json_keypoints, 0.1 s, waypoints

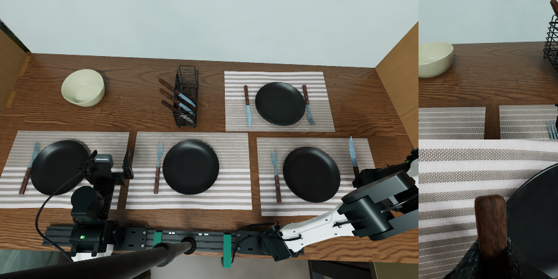R 193 -552 94, 0 20 -98, -11 97 20, 15. L 242 258 171, 98 5 -17, 4 -100 -7, 92. Camera 22 -50 861, 38 0 -92, 3 -100 1
{"right": {"points": [193.1, -576.3, 211.8, 195.0, -569.2, 90.7, 191.2, -535.5, 97.6]}, "left": {"points": [124.5, 251.2, 192.2, 244.9, 202.1, 167.5, 240.1, 313.5, 175.1]}}

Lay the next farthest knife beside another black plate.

{"right": {"points": [192.2, -586.9, 203.2, 190.3, -571.4, 83.8, 189.4, -551.9, 88.0]}, "left": {"points": [124.5, 251.2, 192.3, 244.9, 202.1, 167.8, 240.1, 313.4, 175.4]}}
